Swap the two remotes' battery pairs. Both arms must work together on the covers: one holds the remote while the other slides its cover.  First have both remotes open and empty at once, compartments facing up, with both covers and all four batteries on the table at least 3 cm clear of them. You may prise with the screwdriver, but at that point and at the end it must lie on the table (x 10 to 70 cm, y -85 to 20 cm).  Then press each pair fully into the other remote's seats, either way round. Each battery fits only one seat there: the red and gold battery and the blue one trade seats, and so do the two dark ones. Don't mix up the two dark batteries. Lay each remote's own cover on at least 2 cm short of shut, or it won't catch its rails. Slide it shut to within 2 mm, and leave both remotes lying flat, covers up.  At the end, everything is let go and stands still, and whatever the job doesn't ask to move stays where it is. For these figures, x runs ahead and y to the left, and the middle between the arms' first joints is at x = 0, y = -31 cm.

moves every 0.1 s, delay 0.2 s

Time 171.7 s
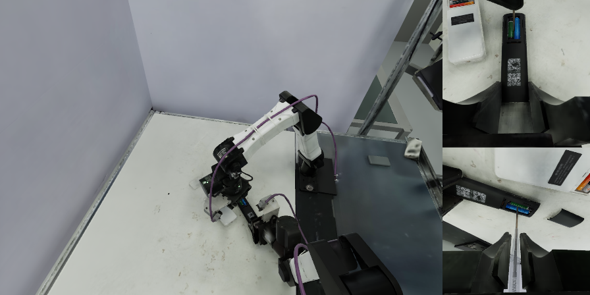C546 R518694375513599507426505567012 L529705356459540582589499545040

R488558487496500501490 L506526479487501497490
R487558487496500501490 L506526479487501497490
R500500500500500500490 L507525479488501497490
L507525479488501497490
L507525479488501497490
R498501499 L506525479487501497490
R498501499 L506525479488501497490
R498501499 L506525479488501497490
R498502499 L507526479487501497490
R498502499 L507525479488501497490
R498502499 L507525479488501497490
R498501499 L506526479487501497490
R498502499 L506526479487501497490
R498502499 L506525479488501497490
R498502499 L507526479487501497490
R498502499 L507526479487501497490
R498502499 L507526479487501497490
R498502499 L506526479488501497490
R499501499 L506525479488501497490
L506526479487501497490
R502501501498500504490 L507525479487501497490
R504501502496500509490 L507526479487501498490
R507501503494500513490 L507526479488501497490
R508500503493500515490 L506525479488501497490
R507501503493500515490 L505525479488500497490
R507501503493500515490 L506526479487501497490
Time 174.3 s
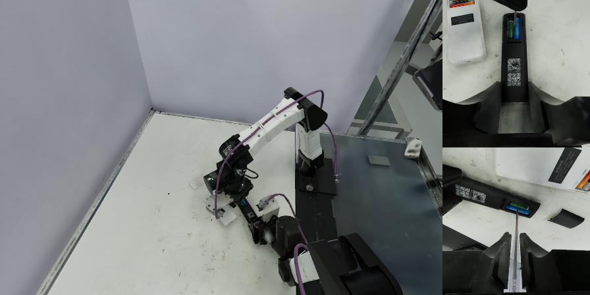C546 R520694376502600501426501567011 L529705356459540582589499545040

R508501503493500516490 L507526479487501497490
R509501504493500516490 L506525479488501497490
R509502504494500515490 L507525479488501497490
R509502505494501515490 L506525479488501497490
R510502505494501515490 L507526479487501497490
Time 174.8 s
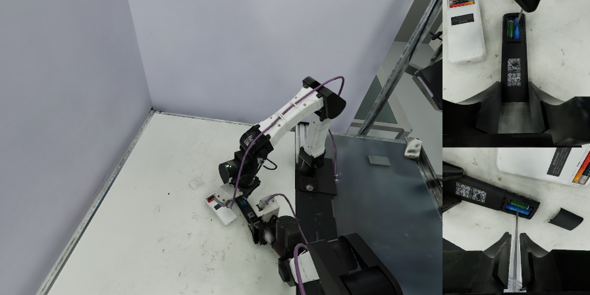C546 R522694377485599492426494567011 L529705356459540582589499545040

R510502505494501515490 L507526479487501497490
R510503505495501515490 L507526479487501497490
R511503505495501515490 L506525479488501497490
R509503504497501510490 L506525479488501497490
R509503504497501510490 L506525479488501497490
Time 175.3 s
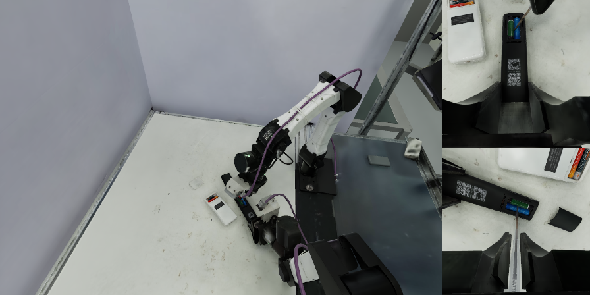C546 R525695378465592481428487568011 L529705356459540582589499545040

R509504504497502511490 L507525479488501497490
R509505503497502509490 L506526479487500497490
R509505504497502510490 L506525479487500498490
R509506504496502510490 L506525479488500497490
R509506504497502509490 L505525479488500497490
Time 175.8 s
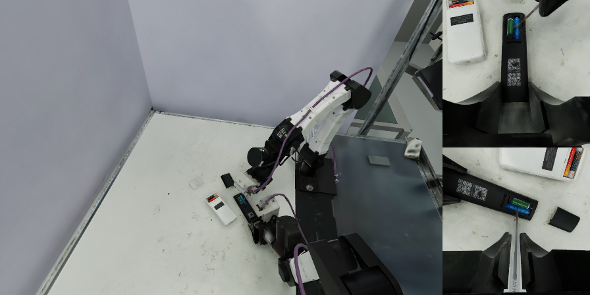C546 R526695379455586476429482568011 L529705356460540582590499544040

R507505503498502506490 L505526478487500498490
R505505502 L505526479487500498490
R504505502 L505525479488500497490
R504505502 L505525479488500497490
R504505502 L505526478487500498490
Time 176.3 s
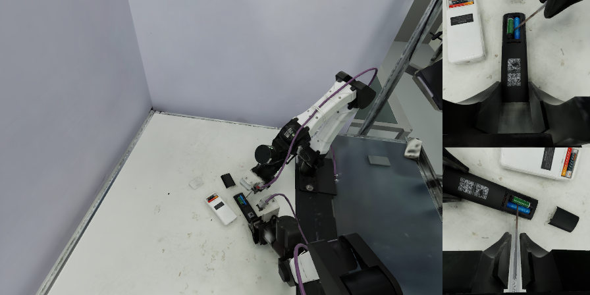C546 R527695379450582473430480569011 L529705356460540582590499544040

R504505502 L505525479488500498490
R504505502 L505525479488500497490
R504505503 L505525479488500497490
R504504503 L505525479488500497490
R504503503 L505525479487500498490
R504503503 L505526479487500498490
R504503503 L505526479488500497490
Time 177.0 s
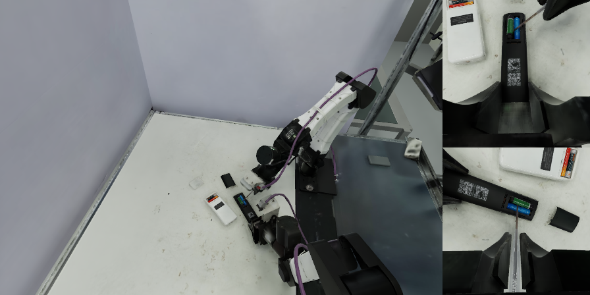C546 R528696379448581474432479570011 L529705356460540582590499544040

R503503504 L505525479488500497490
R503503504 L505525479488500498490
R503503503 L506526479487500497490
R503503503 L505525479488500497490
R503503503 L505525479488500498490
R503503503 L505525479488500498490
R503503503 L505526479487500497490
R503503503 L505526479487500497490
R503503503 L505525479488500498490
R503503503 L505525479488500498490
R503503503 L505525479488500498490
R503503503 L505525479488500498490
R503503503 L505525479488500497490
R503492503 L505525479488500497490
R502481503 L505525479488500498490
R493473503498508494490 L505525479488500498490
R483467501494515490490 L505526479487500497490
R468470499489525486490 L505525478487500497490
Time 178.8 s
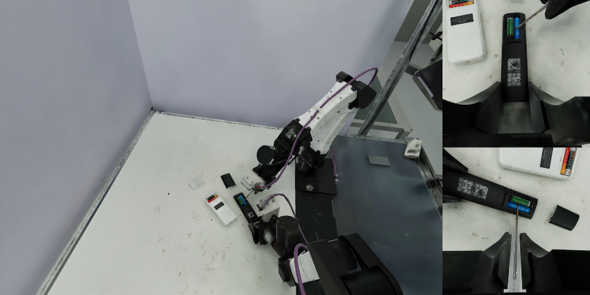C546 R529693381451584477433480572011 L529705356460540582590499544040

R456473495483532485490 L505526478488500498490
R452477492480536484490 L504520482490500498508
R451478490478538484490 L503514486492500499500
R451478488477538485490 L502509489495500499515
R450477488477539485490 L501504493497500500514
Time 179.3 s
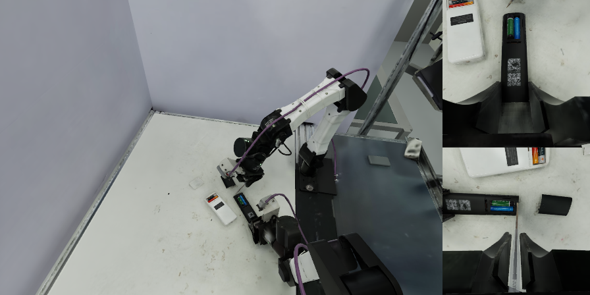C546 R516689384465593487467501594011 L529705356460540582590499545041

R451478489477539485490 L500498497500500501529
R451479489477540484490 L501493501502501501519
R452482489478540484490 L502495500501501500514
R454484490478540483490 L502495500
R465496490482530488490 L503480500
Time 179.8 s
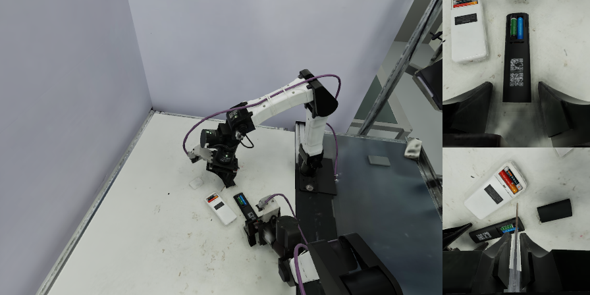C546 R500686383479596483518521596011 L528705355458540581589500546071

R476506490485520493490 L502465500
R486505490489511498490 L486459504503496501500
R487499490492505502490 L467453513507491502500
R486496492493503504490 L446462521510485503500
R485495493494501505490 L431474520511481503500
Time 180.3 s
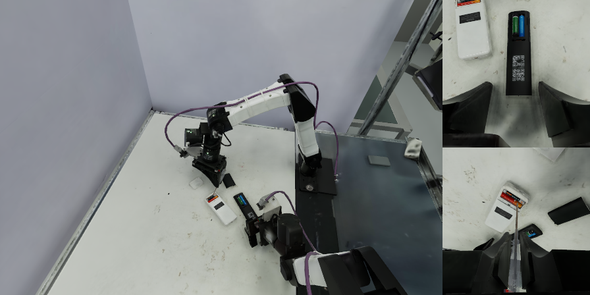C546 R496689382487597479542525587011 L527700355457543579588501548071

R485496494494500505490 L440490517510483504500
R485496494494500505490 L454501515510486504500
R485496494494500505490 L474490515512492504500
R485496495495500505490 L483475517515495505500
R485496495495500505490 L487470514514497505500
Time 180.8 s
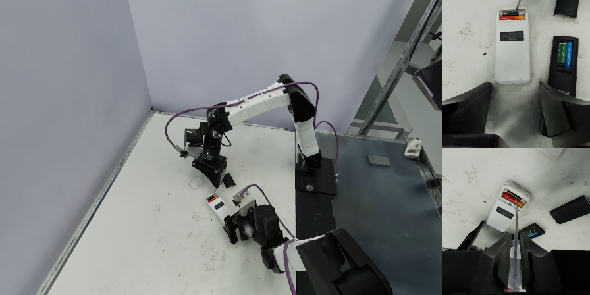C546 R496689382487597478543525587011 L509705357443544569578502563071

R485496495495500505490 L489470513513497505500
R485496495495500506490 L490471513513497504500
R485496495495500506490 L490472512512497504500
R485496495495500506490 L491472512512498504500
R485495495495500506490 L491472512512498504500
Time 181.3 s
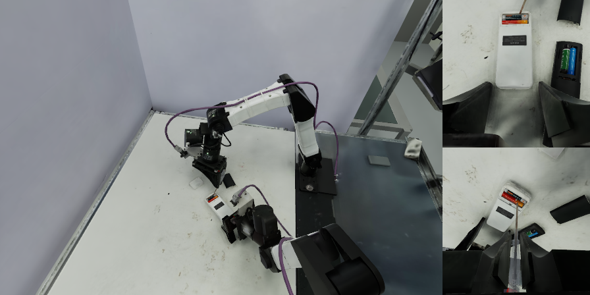C546 R496689382487597478543525587011 L508705357442543569577502564071

R484495495495500506490 L491472512512498504500
R485495495495500506490 L491472512512498504500
R486495496496500505490 L491472512512498504500
R487495496496500505490 L491472512512498504500
R487495497496500504490 L491473512511498504500
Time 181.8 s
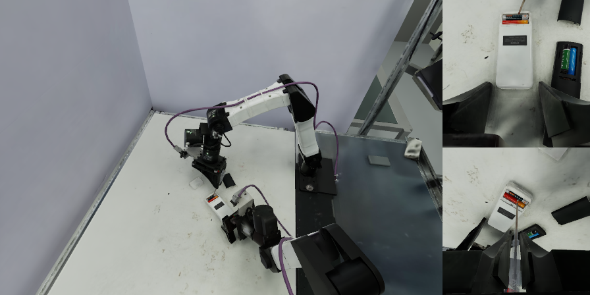C546 R495689381486596477542527587011 L508704358442542570577502564071

R487495497496500504490 L493476511510498503500
R487495497496500504490 L495480509508499503500
R487495497496500505490 L497484506506500502500
R487494497496500505490 L497486505505500502500
R488494497497500505490 L498487505505500502500
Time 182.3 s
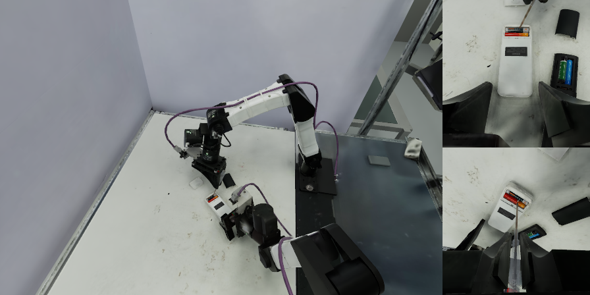C546 R495689381487596476543527586011 L506701359440537571576500565071

R489495497497500504490 L498487505505500502500
R489495497498500504490 L498487505505500502500
R489495497498500504490 L499488505504500502500
R489495497498500504490 L499488504504500501500
R489495497498500504490 L499489504504500501500
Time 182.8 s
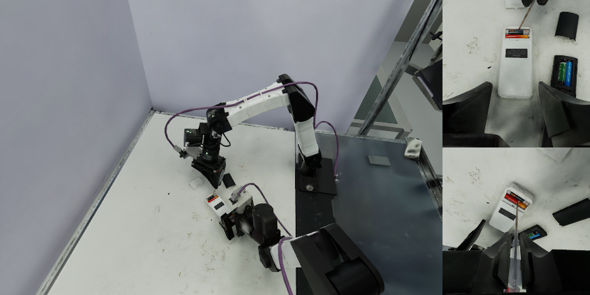C546 R495689381486596476543528586011 L506701359440536571576499565071

R489495497498500505490 L499490504504500501500
R489494497498500504490 L499490504503500501500
R490494498498500504490 L499490504503500501500
R492494498498500503490 L499490503503500501500
R494495499499500503490 L499493503502501501500
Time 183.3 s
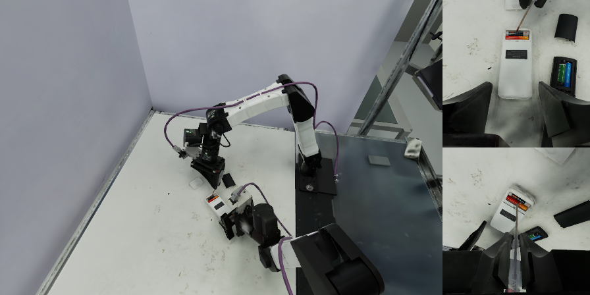C546 R494689381485596475542529586011 L506700360439536571576499565071

R494495499499500503490 L499496503501502501500
R494495499499500503490 L499498503
R494495499499500503490 L499500504500503500500
R494495499 L500503504500504500500
R494495499 L500505504500505500500
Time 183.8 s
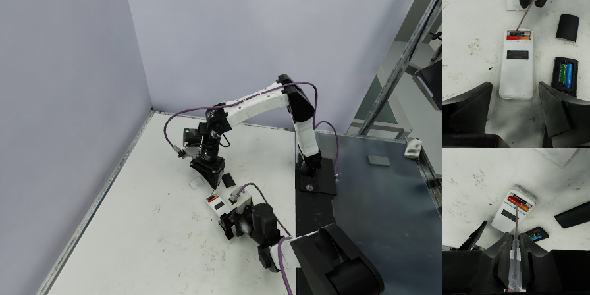C546 R494689381485596475542529586011 L505700359439536571575499566071

R495495499 L501508503498505500500
R496496499 L503510503498505500500
R497497500 L503507503498504500500
R498497500 L503508503498504500500
R499497500 L503508502497504500500
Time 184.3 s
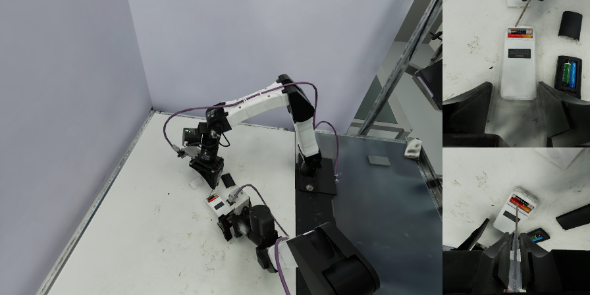C546 R493689380483595474542531586011 L505703359441538571576498565071

R499497500 L503508502498504501500
R499498500 L503509502497503500500
R499498500 L503510501497503500500
R499498500 L502509501497503500500
R499498500 L503509501497503500500
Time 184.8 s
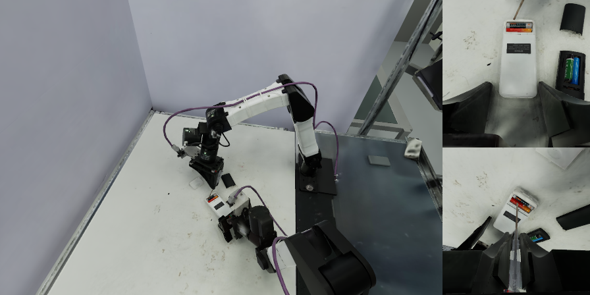C546 R493689380483595474542531586011 L505705359441540571576499564071

R499498500 L503512500496503500500
R499498500 L503513499496503500500
R499498501 L500500500500500500500
R499498500 L500500500
R499498500
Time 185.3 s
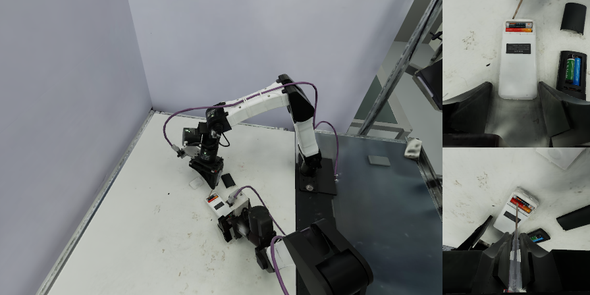C546 R492688380483595474542531586011 L505705359441539571577499564071

hold
L503508496497501498500
L505514492494501497500
L506518490493501497500
L507522488491501496500
L508525486490501495500
L508527485489501495500
L509530483488501494500
L510532482487501494500
L511534481486501494500
L511536480486501493500
L511536480486501493460
L511536480486501493460
L512535481486502493460
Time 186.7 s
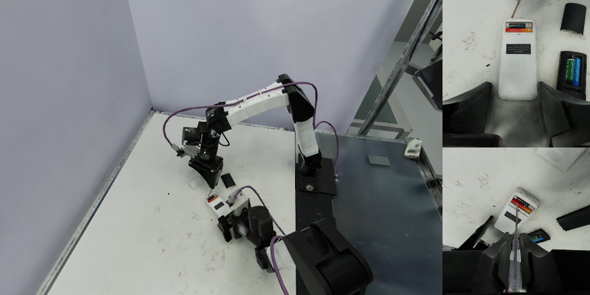C546 R492688380482595474542531585011 L504705359440539570576499565059

L512535481486502493466
L512534482487502493466
L511533482487502494466
L511533482487502494490
L512533482487502494490
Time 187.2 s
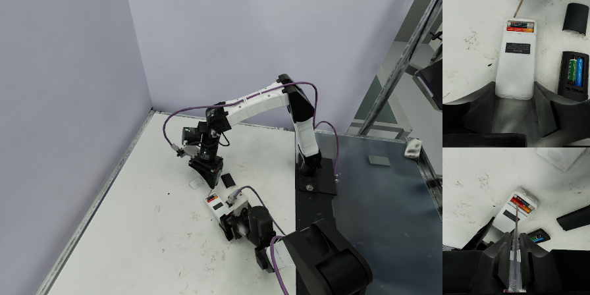C546 R492688380482595474542531585011 L504705359440539570576499565055

L512533482487502494490
L512533482487502493490
L511534482487502493490
L512534482487502493490
L512533482487502494490
L512533482487502494490
R502500501498502494490 L511533482487502494490
R503500502497505489490 L511533482487502494490
R503502502497505489490 L512533482487502494490
R506509503498504489490 L512533482487502493490
R510512502499503490490 L511534482487502493490
R509510501499501493490 L512534482487502494490
R506508501500501495490 L512533482487502494490
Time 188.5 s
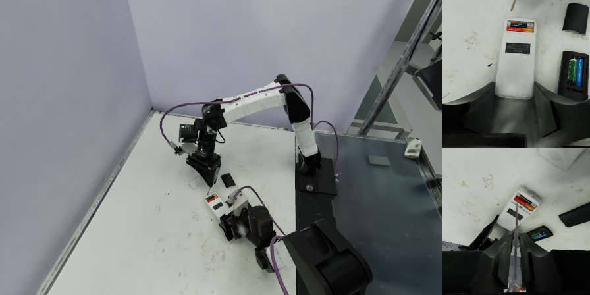C546 R492686380487595472546531583011 L504705359440539570576499565055

R504508501500501496490 L511533482487502494490
R504508502500501496490 L512534482487502493490
R504508502500501496490 L512534482487502493490
R504509502500501496490 L512534482487502493490
R504508502500501496490 L512533482487502494490
R504508502500501496490 L511533482487502494490
R504509502500501496490 L511533482487502494490
R504509502500501496490 L512533482487502494490
R504509502500501496490 L512533482487502494490
R504509502500501496490 L512533482487502493490
R504508502500501496490 L511534482487502493490
R504508502500501496490 L512533482487502494490
R504508501500501496490 L512533482487502494490
R504507501500501496490 L512533482487502494490
R503506501500501497490 L512533482487502493490
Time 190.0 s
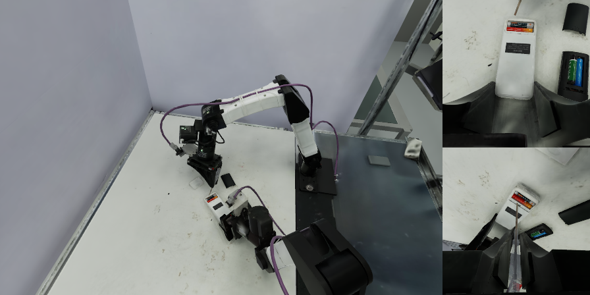C546 R492687381488595471547531583011 L504705359440539570576499565055

R503506501500500497490 L511533482487502493490
R503505501 L512533482487502494490
R503505501 L512533482487502494490
R503505501 L511533482487502494490
R503505501 L512533482487502494490
R503508501500500497490 L512533482487502493490
R503510501500500496490 L512534482487502493490
R503510501501500496490 L511533482487502494490
R503511501501500496490 L511533482487502494490
R503511501501500496490 L512533482487502494490
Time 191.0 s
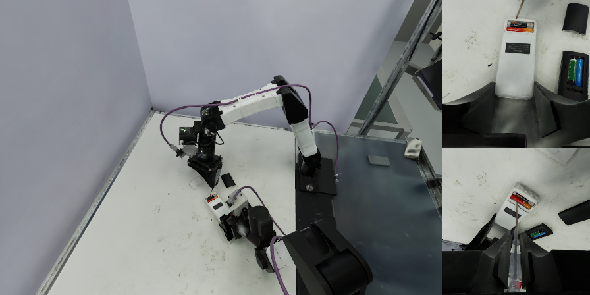C546 R492689381491595471548529583011 L504705359440539570576499565055

R503509501501500497490 L512533482487502493490
R503510501501500496490 L512533482487502493490
R503511501501500496490 L512533482487502494490
R503510501501500496490 L511533482487502494490
R503511501501500496490 L511533482487502494490
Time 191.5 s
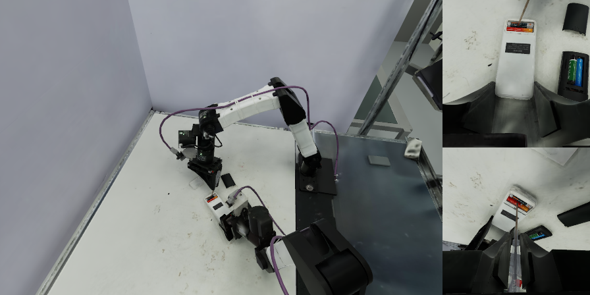C546 R493691381493596472549528583011 L504705359440539570576499565055

R503512501501500496490 L512533482487502494490
R503512501501500496490 L512533482487502493490
R500500500500500500490 L512533482487502493490
L512533482487502493490
L512533482487502494490
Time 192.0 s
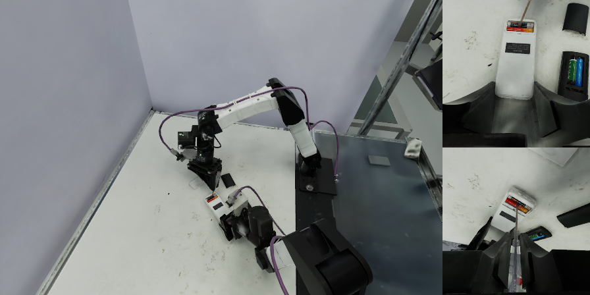C546 R493692381494596471549528582011 L504705359440539570576499565055

L512533482487502494490
R497509502502500500490 L511533482487502494490
R494518503504500501490 L511533482487502494490
R491526503505500501490 L512533482487502494490
R490529503505500501490 L512533482487502493490
R488535503505500501490 L512534482487502493490
R486540505506500502490 L511533482487502494490
R485545505507500502490 L512533482487502494490
R483550505508500502490 L512533482487502494490
R482555505508500502490 L512533482487502494490
R480560506509500503490 L512533482487502493490
R479562506509500503490 L512534482487502493490
R479563506510500503490 L512533482487502494490
R479564506510500503490 L512533482487502494490
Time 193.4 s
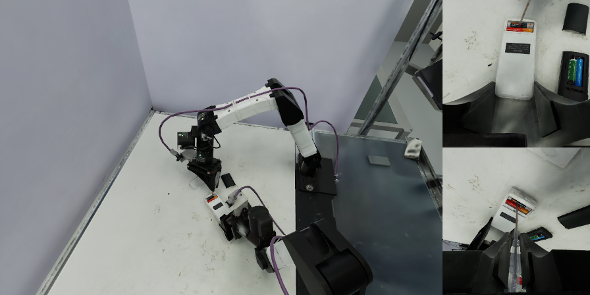C546 R492692380495595470550529582011 L504705359440539570576499565055

R479563506510500504490 L512533482487502494490
R479563506510500504490 L511533482487502494490
R479563506510500504490 L511533482487502493490
R479564506510500504490 L512534482487502493490
R479564506510499504490 L512534482487502494490
R478564506510499505490 L512533482487502494490
R478564506510499505490 L511533482487502494490
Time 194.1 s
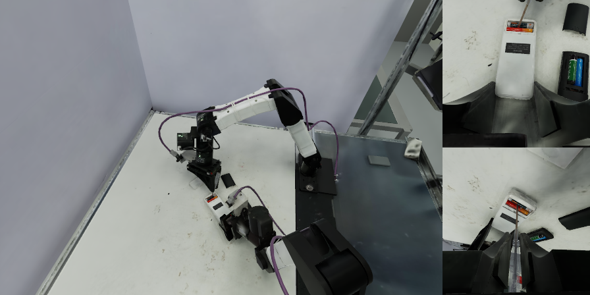C546 R492693380495595470551529581011 L504705359440539570576499565055

R478564506510499505490 L512534482487502493490
R478565506511499505490 L512534482487502493490
R478565506511499505490 L512534482487502493490
R478565505510499505490 L512533482487502494490
R478565505510499505490 L511533482487502494490
R477565505511499505490 L511533482487502494490
R477566505511499505490 L512533482487502494490
R477566505511499506490 L512533482487502494490
R477566506511499506490 L512534482487502493490
R477566506511499506490 L512534482487502493490
R477567506511499506490 L512534482487502493490
R477567506511499506490 L512533482487502494490
R477568506511499506490 L512533482487502494490
R477569506511499506490 L512533482487502494490
R477569506511499506490 L512533482487502494490
R477569506511499506490 L512533482487502493490
R477569506512499506490 L512533482487502493490
R477570506512499506490 L512534482487502493490
R476570507512499506490 L512533483487502494490
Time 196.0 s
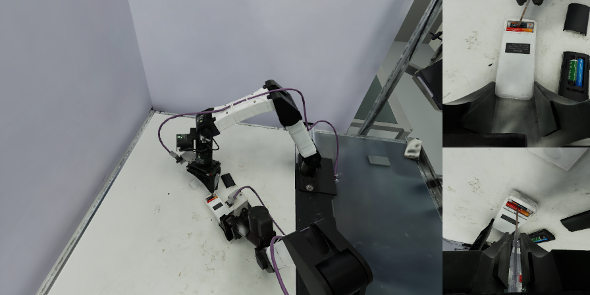C546 R492694380496595468552529581011 L504705359440539570576499566055

R476570507512498507490 L512533483487502494490
R476569507512498507490 L512533482487502494490
R475569508513498507490 L512533483487502494490
R475569508513498508490 L512533482487502493490
R475569508514499508490 L512533482487502493490
